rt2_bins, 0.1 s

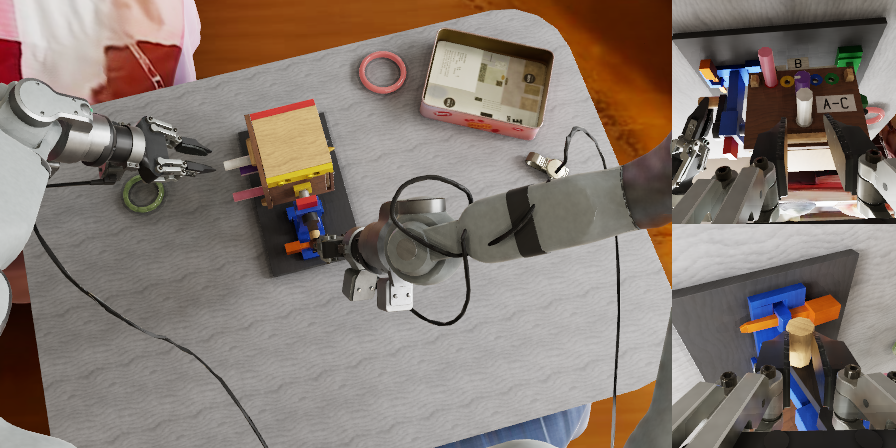R 470 -7 91, 42 38 -82, 0 91 42, 17. L 605 124 190, -2 -69 -72, 100 -1 -2, 24. Camera 106 63 1254, 31 -9 -95, -26 -97 0

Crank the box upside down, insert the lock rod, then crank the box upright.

0 128 132 128 128 128 128 231 128 140 130 128 128 128 194
